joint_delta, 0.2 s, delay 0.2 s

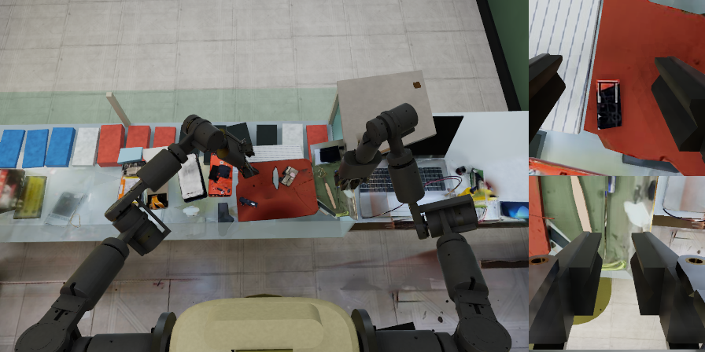R joints -35 81 67 -81 31 129 22, 465 -258 114, 0 0 -100, 9 -100 0, 19. L joints -147 -105 142 -41 -51 69 38, 577 32 33, 8 -43 -90, -98 -20 1, 55. Camera 27 -2 1254, 38 0 -92, -1 -100 0

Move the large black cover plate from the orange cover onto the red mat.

R501498501498500500501501 L461527527486489602573514
